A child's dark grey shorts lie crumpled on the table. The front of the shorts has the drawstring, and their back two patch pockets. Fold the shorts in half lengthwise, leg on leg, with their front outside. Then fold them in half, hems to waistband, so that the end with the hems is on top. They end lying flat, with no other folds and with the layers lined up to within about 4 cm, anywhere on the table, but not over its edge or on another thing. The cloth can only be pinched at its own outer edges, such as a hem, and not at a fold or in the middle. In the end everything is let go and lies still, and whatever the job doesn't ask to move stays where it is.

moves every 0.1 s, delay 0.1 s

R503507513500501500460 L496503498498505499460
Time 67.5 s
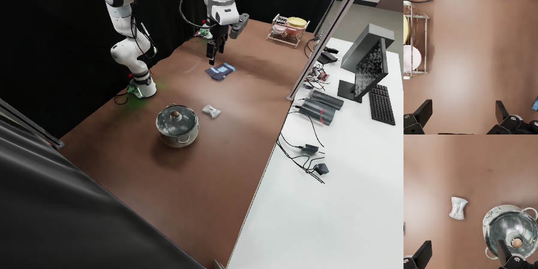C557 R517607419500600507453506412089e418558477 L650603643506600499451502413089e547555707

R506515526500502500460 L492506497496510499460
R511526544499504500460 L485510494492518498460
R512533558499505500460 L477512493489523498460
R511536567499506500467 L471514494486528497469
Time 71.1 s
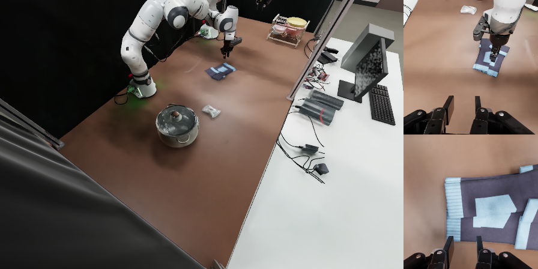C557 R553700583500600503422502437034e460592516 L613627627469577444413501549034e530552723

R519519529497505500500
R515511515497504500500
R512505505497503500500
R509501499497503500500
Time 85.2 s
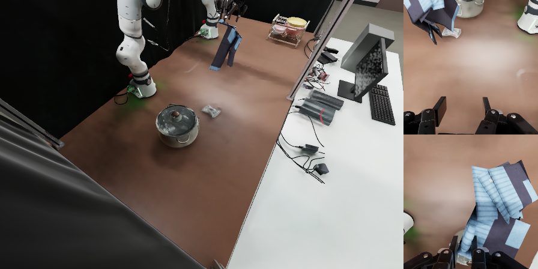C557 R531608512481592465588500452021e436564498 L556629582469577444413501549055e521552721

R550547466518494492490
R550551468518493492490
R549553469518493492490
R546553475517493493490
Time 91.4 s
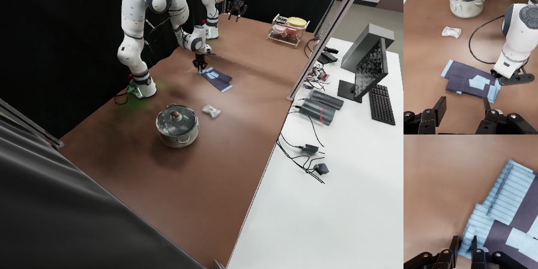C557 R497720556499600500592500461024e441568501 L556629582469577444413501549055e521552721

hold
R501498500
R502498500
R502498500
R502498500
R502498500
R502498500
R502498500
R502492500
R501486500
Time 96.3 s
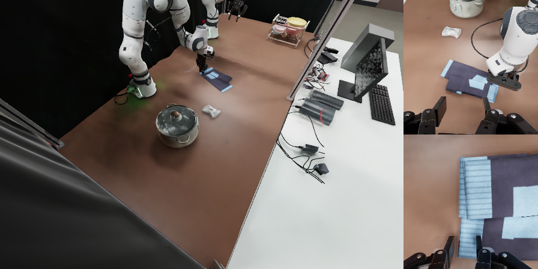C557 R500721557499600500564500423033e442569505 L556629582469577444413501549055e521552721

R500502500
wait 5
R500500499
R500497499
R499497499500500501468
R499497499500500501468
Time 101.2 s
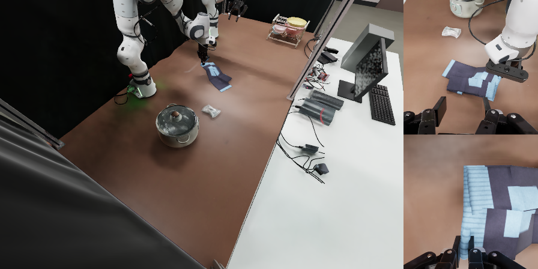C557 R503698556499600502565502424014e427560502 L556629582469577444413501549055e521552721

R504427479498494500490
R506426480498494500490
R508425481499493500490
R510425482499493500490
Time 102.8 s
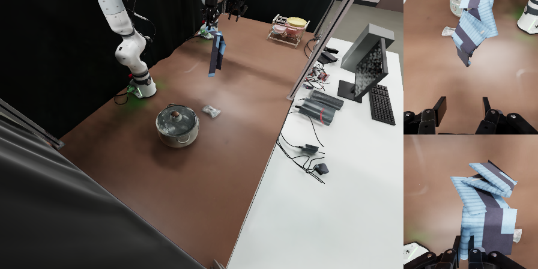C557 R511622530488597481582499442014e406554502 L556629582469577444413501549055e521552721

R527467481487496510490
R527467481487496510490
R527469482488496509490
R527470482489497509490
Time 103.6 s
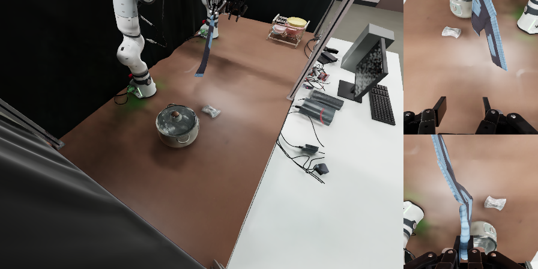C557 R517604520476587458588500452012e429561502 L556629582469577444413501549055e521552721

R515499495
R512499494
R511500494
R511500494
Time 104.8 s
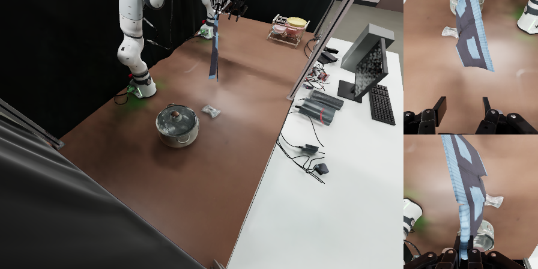C557 R521603519474586456587501451012e437565503 L556629582469577444413501549055e521552721

R498500499
R498500499
R498500499
R498500499
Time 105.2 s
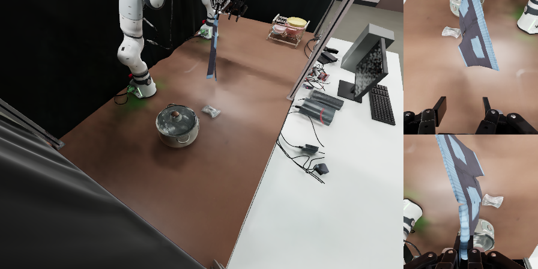C557 R521603519474586456587501451012e437565503 L556629582469577444413501549055e521552721

R498500499
R498500499
R498500499
R498500499
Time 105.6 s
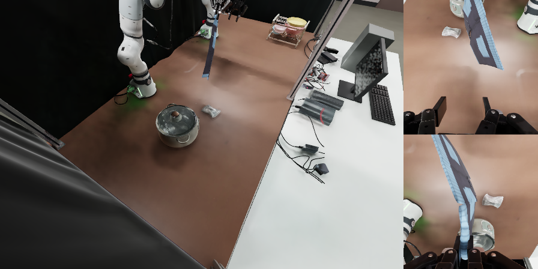C557 R521603519474586456587501451012e436565503 L556629582469577444413501549055e521552721

R498500499
hold
hold
hold
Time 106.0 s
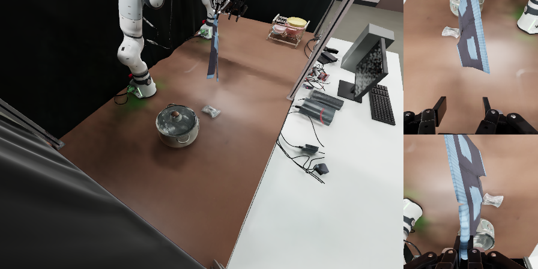C557 R521603519474586456587501451012e436565503 L556629582469577444413501549055e521552721

hold
R501501499
R501501499
hold
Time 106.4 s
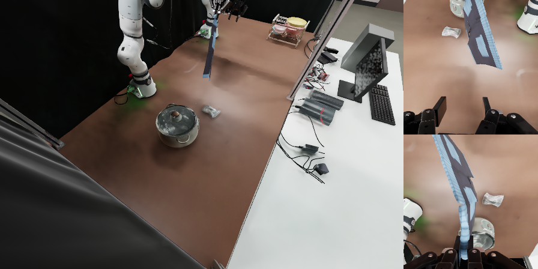C557 R520603519474586456587501451012e436565503 L556629582469577444413501549055e521552721

hold
hold
hold
hold
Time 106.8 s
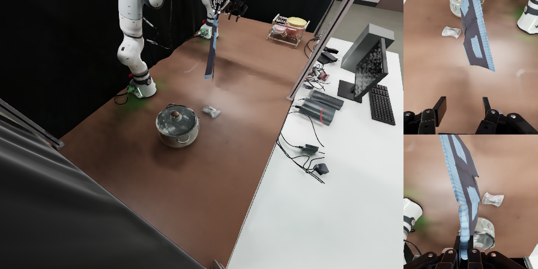C557 R520603519474586456587501450012e436564503 L556629582469577444413501549055e521552721

hold
hold
hold
hold
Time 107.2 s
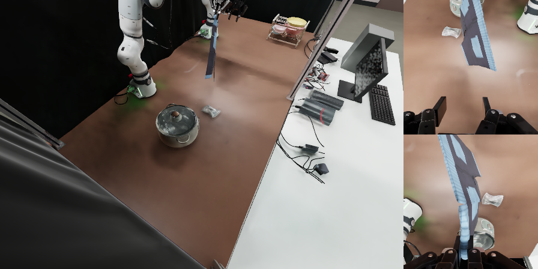C557 R521603519474586456587500451012e436564503 L556629582469577444413501549055e521552721

hold
hold
hold
hold
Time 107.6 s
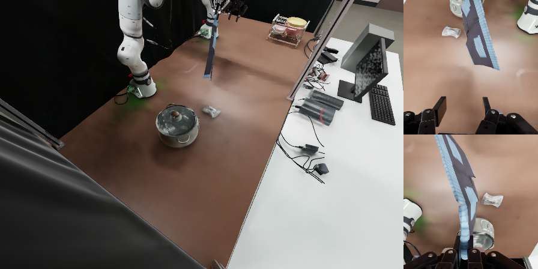C557 R521603519475586456587500451012e436564503 L556629582469577444413501549055e521552721

hold
hold
hold
hold
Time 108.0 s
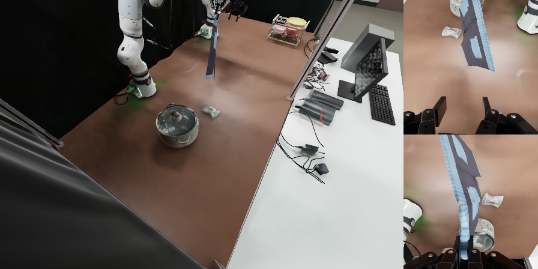C557 R521603519475586456587500451012e436564503 L556629582469577444413501549055e521552721

hold
hold
hold
hold
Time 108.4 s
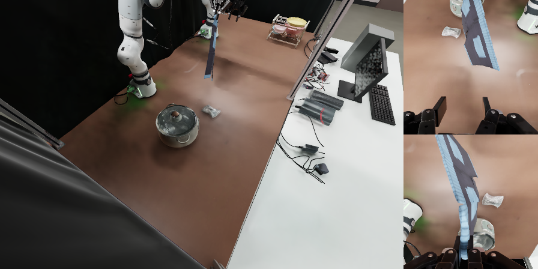C557 R521603519474586456587501451012e436564503 L556629582469577444413501549055e521552721

hold
hold
hold
hold
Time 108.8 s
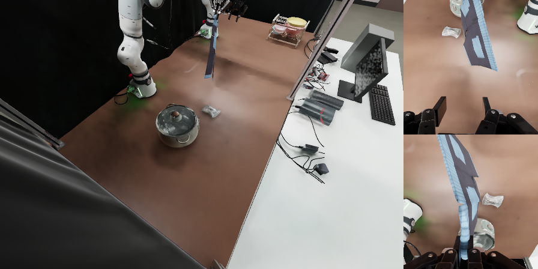C557 R521603519474586456587501451012e436564503 L556629582469577444413501549055e521552721

hold
hold
hold
hold
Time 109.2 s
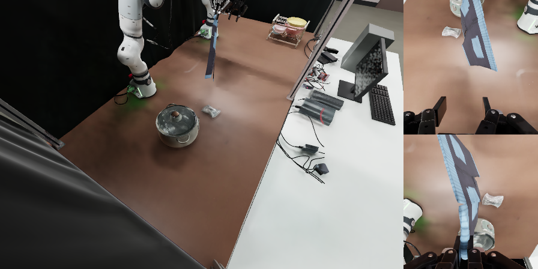C557 R521603519474586456587501451012e436564503 L556629582469577444413501549055e521552721

hold
hold
hold
hold
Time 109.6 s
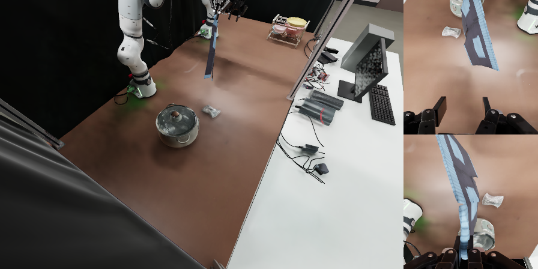C557 R521603519474586456587501451012e436564503 L556629582469577444413501549055e521552721

hold
hold
hold
hold
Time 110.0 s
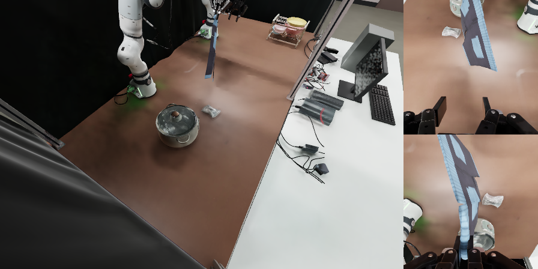C557 R521603519474586456587501451012e436564503 L556629582469577444413501549055e521552721

hold
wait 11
L488503496501495500495
L476506493501490499495
L459511488503484499500
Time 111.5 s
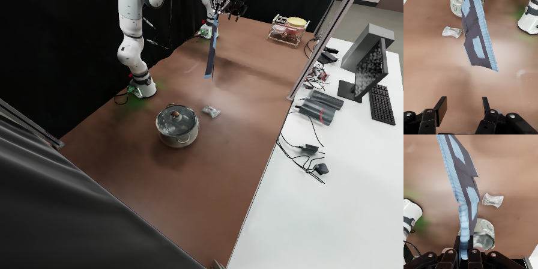C557 R521603519474586456587501451012e436564503 L555629581470577444412501548052e520552721

L446515488503479499500
L439516490504477498500
L439516492504475498500
L451513496503478497500
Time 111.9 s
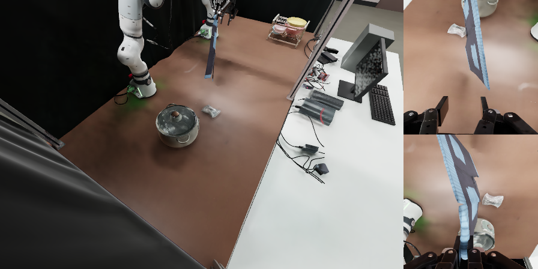C557 R521603519474586456587501451012e436564503 L536634574483580442404499528050e515553721

L464510498503481498500
L485507502502487498500
L500504504501492498500
L508502505500495498500
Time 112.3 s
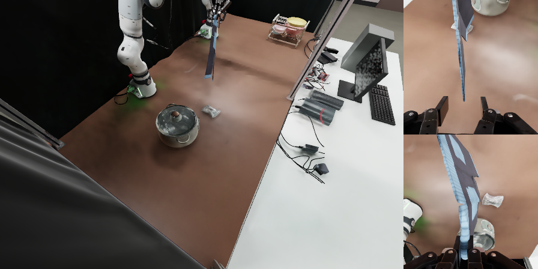C557 R521603519474586456587501451012e436564503 L525636572491581442401499515050e510554721

L509501505500497498500
L507501505500498498500
L505500505
L504500505
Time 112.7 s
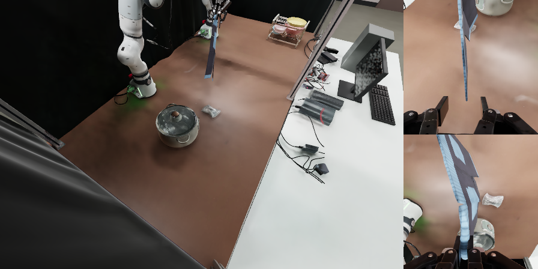C557 R521603519474586456587501451012e436564503 L526636572492581442401500513050e510554721

L503500504
L502500503
hold
hold
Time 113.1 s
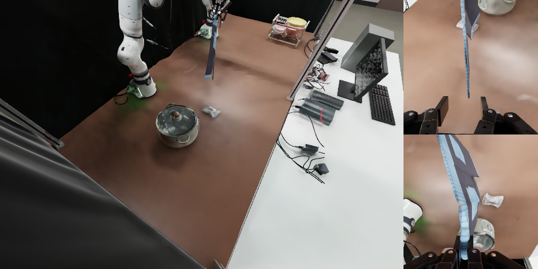C557 R521603519474586456587501451012e436564503 L527636573494581442401501512050e509554722

hold
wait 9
L498511492500499501500
L496521485
L495529480501498502500
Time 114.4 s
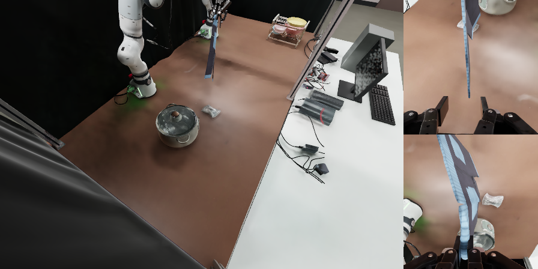C557 R521603519474586456587501451012e436564503 L527637573494581442401501512050e510554721

L495533478501498503500
L496531478501499503500
L496526478500499503500
L496521479500499503500
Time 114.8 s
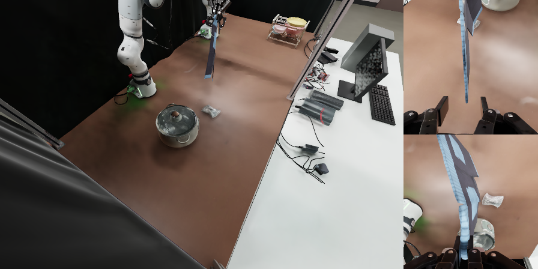C557 R521603519474586456587501451012e436564503 L526647569495581442400501510050e514553714

L496517480
L497513483
L497510485
L498507488
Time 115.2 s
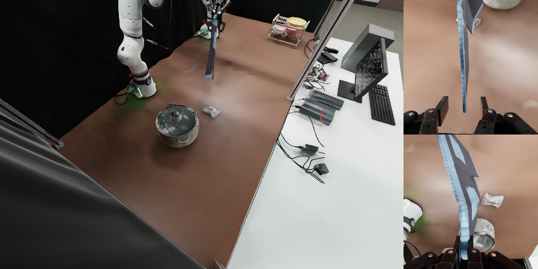C557 R521603519474586456587501451012e436564503 L526652565495581442400500509050e519554707

L498505490
L498502493
L498500495
L499499496500500501460
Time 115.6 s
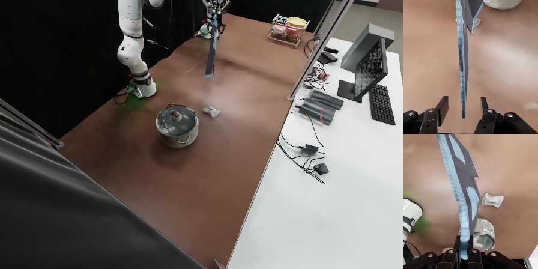C557 R521603519474586456587501451012e436564503 L525654563494581442400499509050e522554704

L499499496500500501460
L499499496500500501460
L499499497500500501464
L499500498500500501474
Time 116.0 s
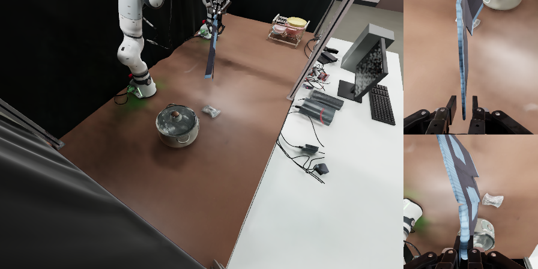C557 R521603519474586456587501451012e436564503 L525654562494581442400499509022e522554704

L500500499500500500484
L500500500500500500488
L500500500500500500488
L500500500500500500488
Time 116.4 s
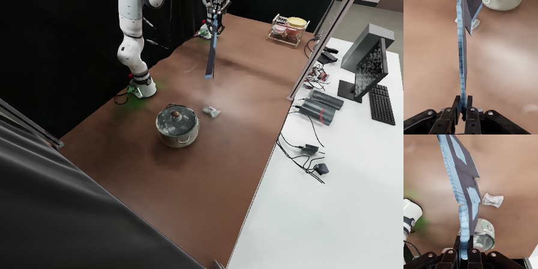C557 R521603519474586456587501451012e436564503 L525654562494581442400498509013e522554703

hold
hold
hold
hold
hold
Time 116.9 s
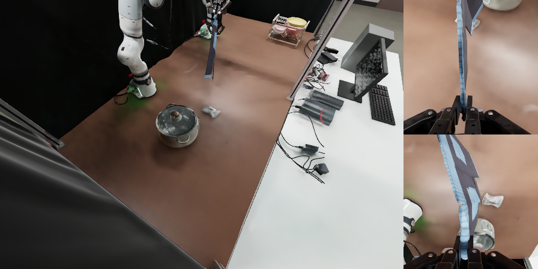C557 R521603519474586456587501451012e436564503 L525654562494581442400498509013e522554703

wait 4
R510498496501500498490 L513495501502501498490
R519497493503499496490 L526489501505503496490
R537497486505499493490 L551479501510505493490
R551496480507498490490 L572471501513507490490
R567501475510498487490 L595463501517509487490
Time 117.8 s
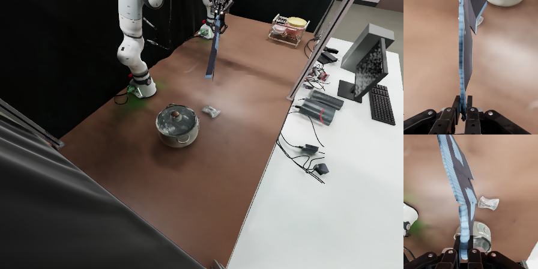C557 R526603517479588458587498452012e436565502 L533651561495584446401501511013e524554703

R579508473512497486490 L608459501520511485490
R588520474513497485490 L615462498522512484490
R592530475513497485490 L618467492523514485490
R593541480514497485490 L616477485524514487490
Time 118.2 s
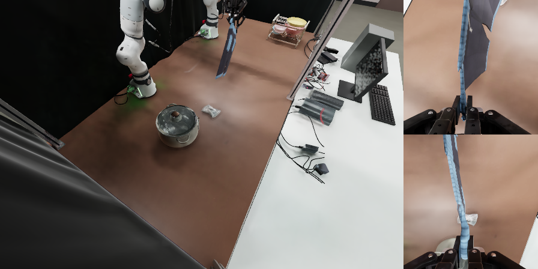C557 R547605508495594467588489454012e441567498 L566639563509593464403516519013e532555700

R593548483514497485490 L614485479524514488490
R585551489514497486490 L602495475522513490490
R578550493513497487490 L591502472520513492490
R563543498511498490490 L568507473517511495490
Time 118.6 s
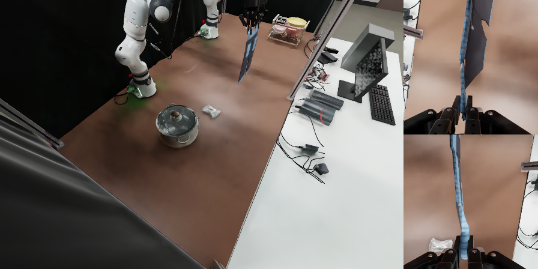C557 R573618501512597478587479455012e449574492 L602632562522596484409526533013e550562688

R550535501510498493490 L550507475514510496490
R525529508509499498490 L518513485510508500490
R504526514508499502490 L493517494508507503490
R486527519507500505490 L474521505507506505490
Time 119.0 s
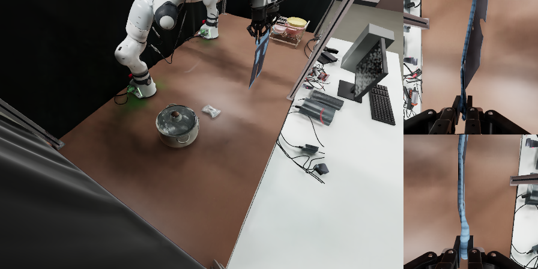C557 R586629499520597485586476456012e454579489 L618636557525597494412525540013e561574675

R475530522506500506490 L464523513507505506490
R468533523505500506490 L459527517506505506490
R463534522504501505490 L456530521505504506490
R464535519504502504490 L459530522504503505490
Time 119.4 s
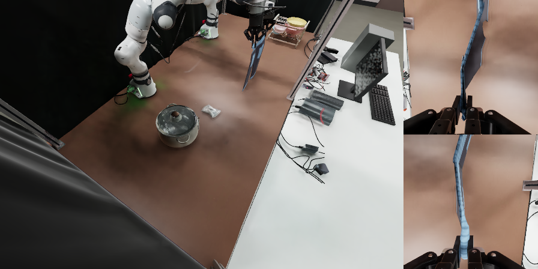C557 R582637504516598490588482457012e453578488 L612644558521598498412519543013e561575674

R466535517503503504490 L463530522502502504490
R469533515502503503490 L468528521502502503490
R473531514502503502490 L472527520501502502490
R465528520503503502490 L463525524501502503490
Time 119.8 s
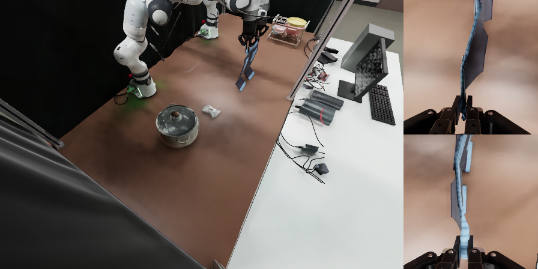C557 R575647507513599492589485457012e448573487 L605653562518598501412516545013e559572677

R456526525503504503490 L453523528501501503490
R442525532503504503490 L440523536502501504490
R433524537502503503490 L431523543502501503490
R425525539501503501490 L426524548
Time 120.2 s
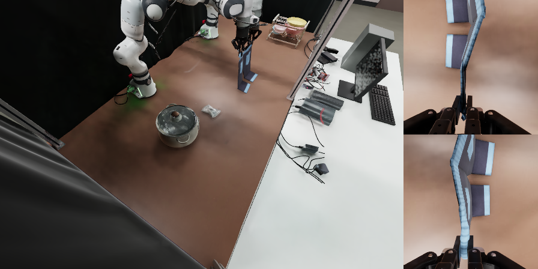C557 R565656514510599494589488456012e442569487 L593662566515599501412513545013e556569680

R420526539499503500490 L425525552500501499490
R418529538497503496490 L426528554498501495490
R417531538495503492490 L427530556496500491490
R418535536493503487490 L430534556494500487490
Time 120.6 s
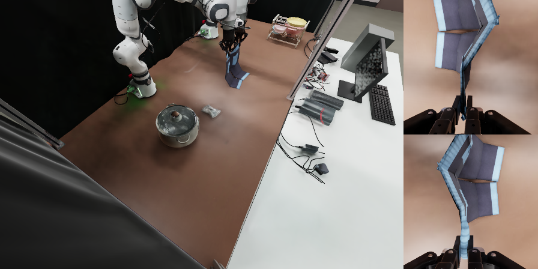C557 R545665525511599494589488457012e429561492 L572670575515599500412513546013e547562686

R419537535491504484490 L434536555493500483490
R424538531489503481490 L441537552491500479490
R429538530488502479490 L445538548490500478490
R438536529489502479490 L450537543489500478490
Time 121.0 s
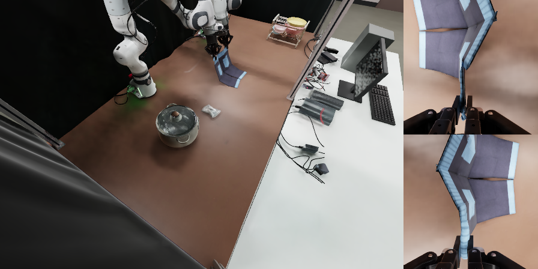C557 R523678535525596486586471457012e415555500 L551683587530595494415530544013e536557692

R457524522493502484490 L468525531492501485490
R465522523494501484490 L470525527492501486490
R482511519496501487490 L484515517494500491490
R479517524495501484490 L479521519493500488490
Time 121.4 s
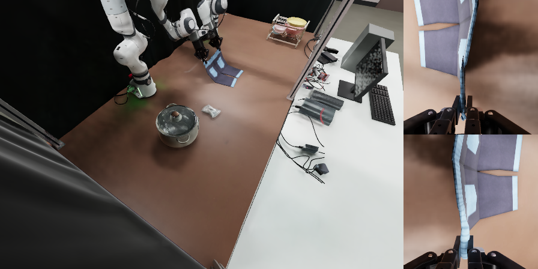C557 R507688540540589477580454461012e409554504 L539692595546587485422548541013e531557692

R475523528494501482490 L474528521493500484490
R472530531493501480490 L469533523492500481490
R472533535493501480490 L465537523492500481490
R478530535495501481490 L469535519493500483490
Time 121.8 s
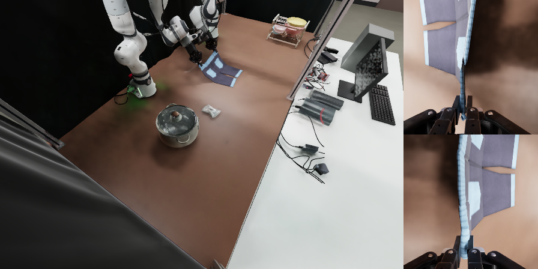C557 R498696542553578468571438467012e413555506 L532698600559577477431563535013e531560686

R484528535497501482490 L476532515494500484490
R490523532498500484490 L484526509495500486490
R495520530499500486490 L489522506496499488490
R501515528501501489490 L494517504498499490490
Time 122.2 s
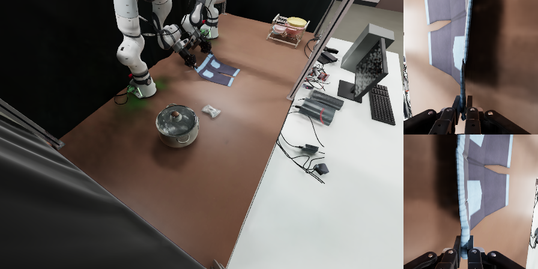C557 R489704545565566462560425474012e427561508 L523706604570565471441576529013e529566674

R505511526502501490490 L498513503498499491490
R508507524503501493490 L500508502500500493490
R509503522503501494490 L502504502501500495490
R510500521504501495490 L503502502501501496490
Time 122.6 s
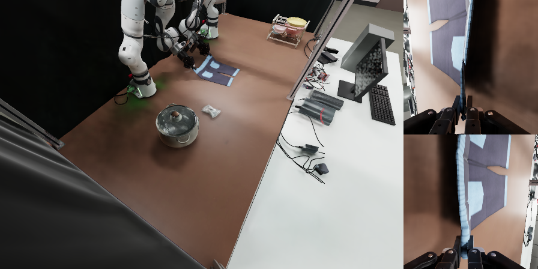C557 R488707547569561460556421476012e435565511 L522710605574560470446580526013e528572667

R510498520504500495490 L503500502501501496490
R509498520504500496490 L503499502501501496490
R509497520504500496490 L503499503502501497490
R507498517504500497490 L502500503502501497490
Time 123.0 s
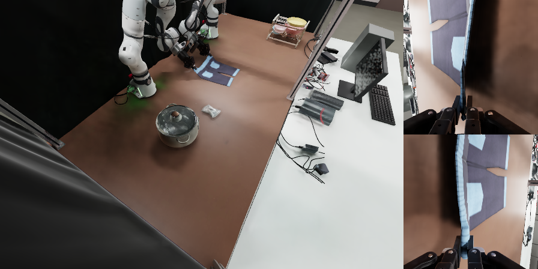C557 R489707549570560460554420475012e437567511 L522710605575559469447581526013e527572666

R504500512503500498490 L501500503
R502501506 L501499502
hold
hold
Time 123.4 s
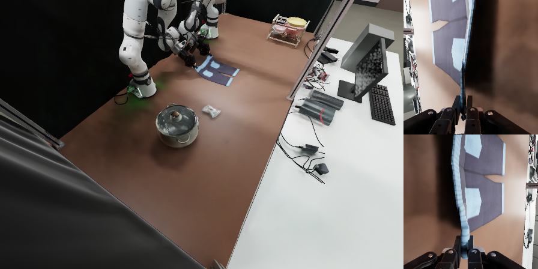C557 R490707552571559462552419472012e438568512 L522710605576558469449582527013e526573666

hold
R500498499
R500498499
R500498499
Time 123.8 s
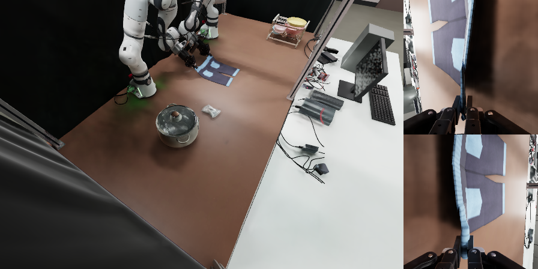C557 R490708552571559462553420472012e439568512 L522710605576558469449582528013e526573666

R500498499
R500498499
R500498499
R500498499
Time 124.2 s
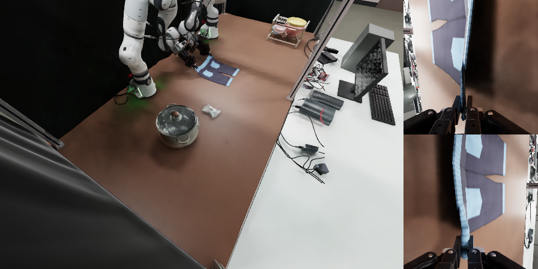C557 R490708552571559462553420472012e439568512 L522710605576558470449581528013e526573666

R500498499499500500523 L500500500500500500522
R500498499499500500523 L500500500500500500522
R500498499499500500522 L500500500500500500522
R499498499499500500513 L500500500500500500512
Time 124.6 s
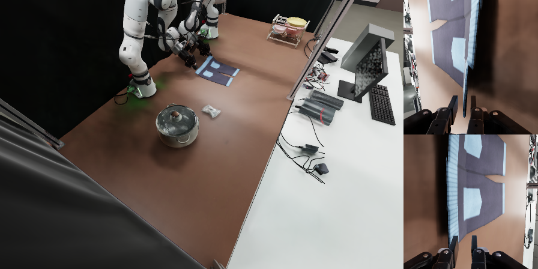C557 R490708552571559462552420472026e439568512 L522710605576558470449581528027e526573666

R499498499
hold
R499499498
R499500498
